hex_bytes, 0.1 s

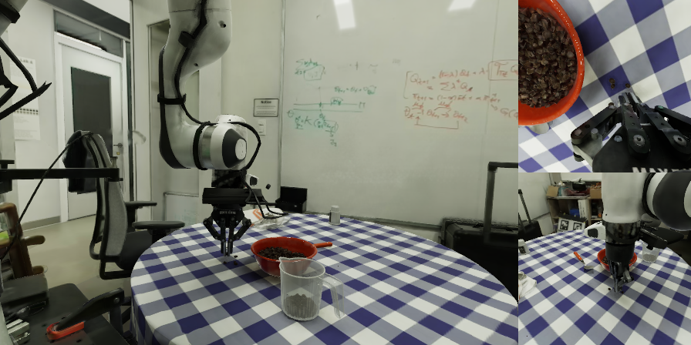R -80 270 688, -3 100 -1, -99 -3 -10, 6. Camera 298, 0 9 100, 100 -2 0

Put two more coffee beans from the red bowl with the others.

7FE801815800800800FFF
